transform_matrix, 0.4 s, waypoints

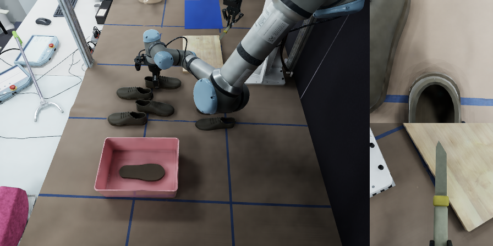R 158 -269 102, 12 23 -97, 88 -47 0, 17. L 571 155 19, 0 0 -100, 4 -100 0, 62. Camera 382 1123 1031, 2 -57 -82, -100 -3 -1
right matrix: 0.452 0.884 0.119 0.158 0.854 -0.468 0.227 -0.269 0.256 -0.001 -0.967 0.102; gripper: 0.017
left matrix: 0.999 0.035 0.000 0.571 0.035 -0.999 -0.001 0.155 0.000 0.001 -1.000 0.019; gripper: 0.062

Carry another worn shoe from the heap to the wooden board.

right gripper: 0.000
left matrix: 0.999 0.036 0.000 0.572 0.036 -0.999 -0.002 0.158 0.000 0.002 -1.000 0.074; gripper: 0.022
